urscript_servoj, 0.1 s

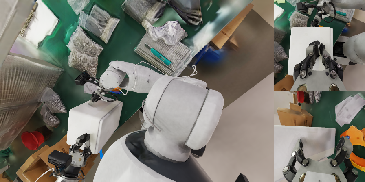R joints -99 -84 88 -122 -34 11 64, 357 -65 155, 51 70 -49, 5 -60 -80, 117. L joints 150 17 -146 -138 15 -18 -21, 271 60 312, 11 -78 -62, -99 -11 -4, 0. Camera 60 -304 749, 14 21 -97, -93 -30 -20
servoj([-1.7333, -1.4707, 1.5346, -2.1272, -0.5981, 0.1951, 1.1208]) # right
rq_move(8) # right
servoj([2.6234, 0.3017, -2.5418, -2.4096, 0.2564, -0.3161, -0.3667]) # left
rq_move(255) # left

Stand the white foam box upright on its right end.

servoj([-1.7301, -1.4652, 1.5462, -2.1221, -0.5879, 0.1898, 1.1275]) # right
servoj([2.6013, 0.3442, -2.5194, -2.4094, 0.2360, -0.2828, -0.3769]) # left
